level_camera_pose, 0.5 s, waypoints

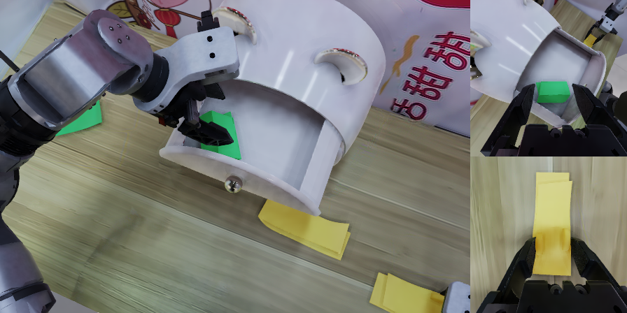R 306 698 10, -41 89 17, 38 0 92, 50. L -12 477 226, 62 78 0, 15 -13 -98, 59. Camera 711, 0 94 35, 100 0 0
R576675252459589517538500592050 L497619307562578500515487402059

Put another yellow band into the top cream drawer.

R577676252461591516539500592008 L497613306568573497512485402059
